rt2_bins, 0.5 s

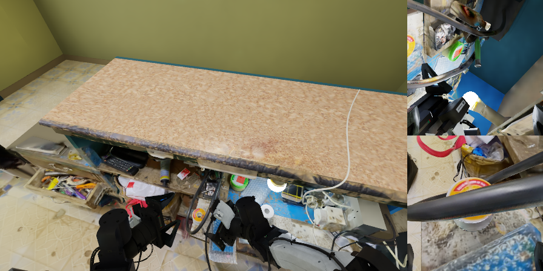R 334 -73 32, 53 56 -63, 72 -70 -1, 97. L 360 52 165, 53 -76 -38, 57 -1 82, 92. Camera 128 22 733, 65 -18 -74, -27 -96 0

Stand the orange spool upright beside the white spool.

0 144 143 120 129 128 127 64 128 128 128 128 128 128 15
